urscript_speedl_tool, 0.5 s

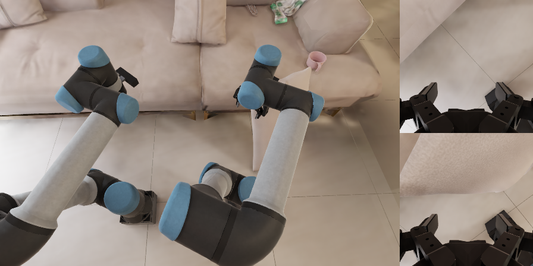R 192 726 493, -2 100 -1, 77 1 -64, 85. L -304 712 487, 3 100 3, 76 -1 -65, 85. Camera 1140, -1 88 47, 100 1 0

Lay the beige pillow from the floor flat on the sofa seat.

speedl(in_tool([0.056, 0.232, 0.029, 0.43, -0.51, 0.37]), a=5) # right
rq_move(0) # right
speedl(in_tool([0.152, 0.198, 0.058, -0.21, 0.53, -0.05]), a=5) # left
rq_move(0) # left
